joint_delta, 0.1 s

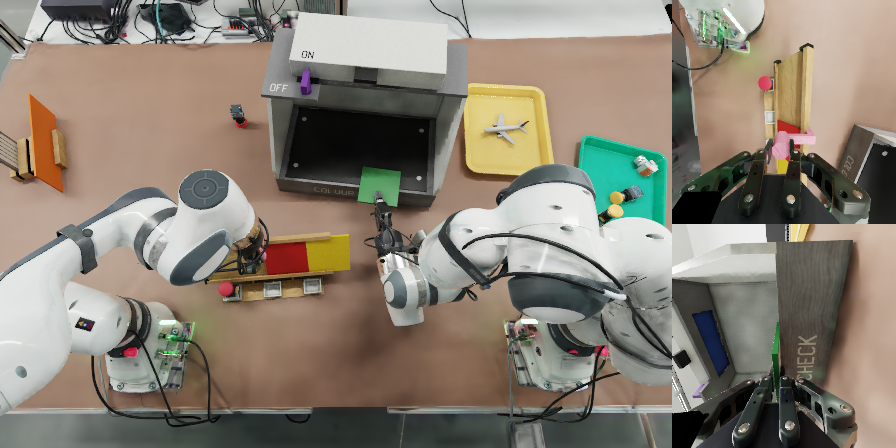R joints 74 38 4 -135 -113 89 -97, 342 -88 89, 98 20 0, 0 0 -100, 7. L joints -19 -42 -49 -158 -36 124 -134, 150 204 208, 0 -1 -100, 100 8 -1, 26. Camera -88 16 1042, 35 1 -94, 0 -100 -1

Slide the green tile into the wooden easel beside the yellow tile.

R501437509461511507477493 L507517486497498518499474
